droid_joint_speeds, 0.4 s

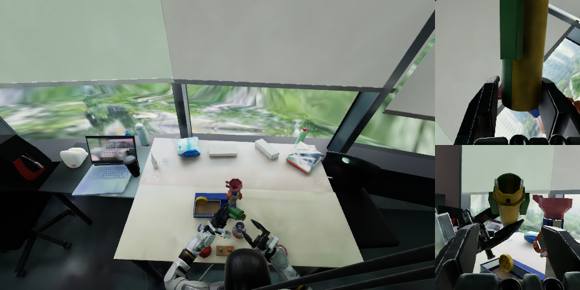R joints -4 -48 24 -31 40 -22 11, 250 -42 218, 59 71 37, 75 -65 6, 54. L joints -26 34 -26 -1 28 -26 23, 326 32 228, 60 -58 55, 7 -65 -76, 29. Camera -73 66 1016, 70 4 -71, 6 -100 0

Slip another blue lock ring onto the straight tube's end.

[-0.15, -0.37, -0.01, 0.24, 0.26, 0.33, 0.37, 0.33, 0.00, 0.00, 0.00, 0.00, 0.00, 0.00, 0.00, 1.00]
